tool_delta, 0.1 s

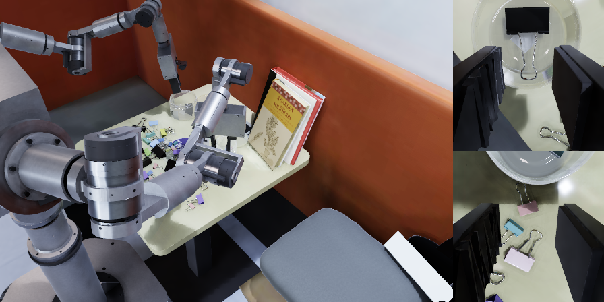R -20 868 916, 0 100 0, 99 0 -13, 35. L -180 820 1192, 14 99 2, 10 0 -99, 30. Camera 939, 0 69 72, 100 1 0

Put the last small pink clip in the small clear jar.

R498499506500500500501 L500500500500500500499
